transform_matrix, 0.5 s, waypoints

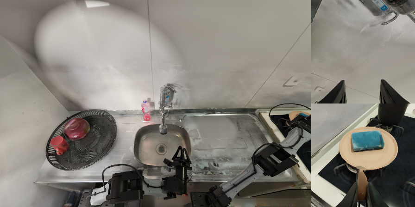R 353 -899 353, 47 -76 -45, -85 -53 1, 11. L 206 -159 328, 98 -16 13, 0 62 78, 39. Camera -59 -40 1013, 66 3 -75, 0 -100 -3
right matrix: 0.243 -0.850 0.467 0.353 -0.381 -0.527 -0.760 -0.899 0.892 0.007 -0.452 0.353; gripper: 0.011
left matrix: 0.203 -0.001 0.979 0.206 0.769 0.620 -0.159 -0.159 -0.607 0.785 0.126 0.328; gripper: 0.039

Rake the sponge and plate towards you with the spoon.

right matrix: 0.274 -0.845 0.459 0.353 -0.421 -0.534 -0.733 -0.880 0.865 0.007 -0.502 0.357; gripper: 0.000
left matrix: 0.202 -0.001 0.979 0.206 0.769 0.620 -0.158 -0.159 -0.607 0.785 0.126 0.328; gripper: 0.040
